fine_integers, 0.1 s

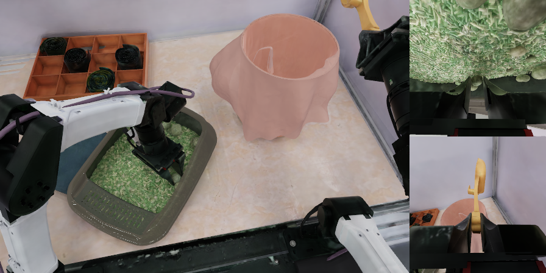R 236 -349 385, 97 -21 10, -19 -96 -18, 16. L 207 23 38, -12 -8 -99, 61 -80 -1, 24. Camera -113 4 716, 52 -10 -85, -19 -98 0
23573,-34852,38485,20514,-4098,23054,1553,20735,2321,3813,29373,9914,-2150,2357

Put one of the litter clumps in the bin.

23573,-34852,38485,20514,-4098,23055,0,20258,2974,4721,29658,10058,-2367,0
